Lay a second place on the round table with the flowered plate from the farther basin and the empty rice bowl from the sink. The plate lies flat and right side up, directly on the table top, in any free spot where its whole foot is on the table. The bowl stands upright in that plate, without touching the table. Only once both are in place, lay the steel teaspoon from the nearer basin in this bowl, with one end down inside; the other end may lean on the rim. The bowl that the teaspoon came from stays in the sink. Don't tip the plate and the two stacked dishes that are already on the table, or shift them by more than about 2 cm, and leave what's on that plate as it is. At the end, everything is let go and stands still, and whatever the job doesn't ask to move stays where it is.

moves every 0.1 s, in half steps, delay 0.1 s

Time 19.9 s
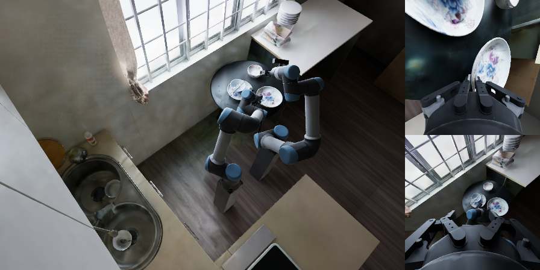C561 R606812537479575563597522506085 L625940576552579532568439541009

L497540496
L496538498
L496538498
L496530498
L496524498
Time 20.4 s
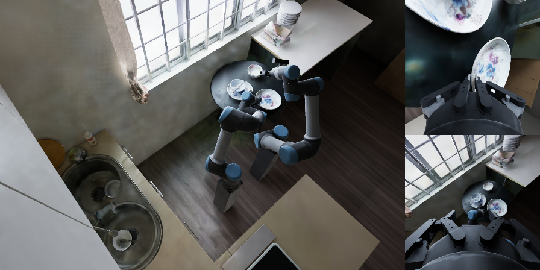C561 R606812537479575563597522506085 L625947576552580531569440541009

L496520498
L496518498
L497518496
L496510498499500502525
L496506498499500502525
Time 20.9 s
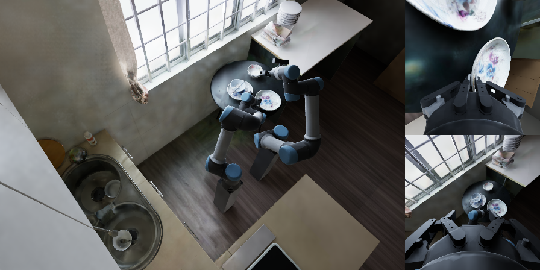C561 R606812537479575563597522506085 L626950576551580531569440541009

L496502498499500502525
L496502498499500502515
L487484491
L478466487
L461440470
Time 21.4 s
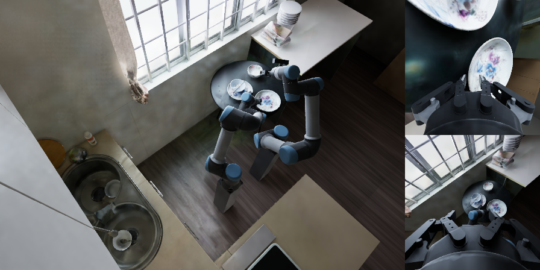C561 R606812537479575563597522506085 L625949575551580531569441541034

L451430458
L442418438500504500500
L439416430
L435416423500506500500
L437416424500506500500
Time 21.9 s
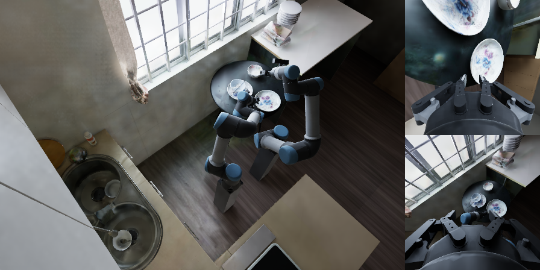C561 R606812537479575563597522506085 L614932564552580530570440539034

L437416424500506500500
L438416422500506500500
L438418422
L438418422499506502500
L444428432
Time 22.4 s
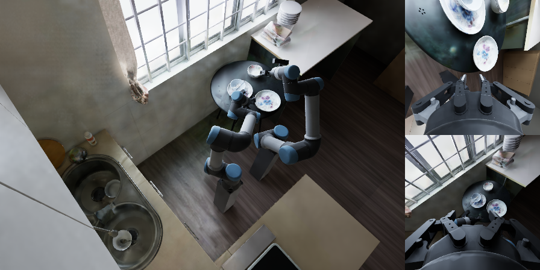C561 R606812537479575563597522506085 L601913548553580528571440536034

L450438439500506500500
L469464464
L485486481
L496504496
L497506496
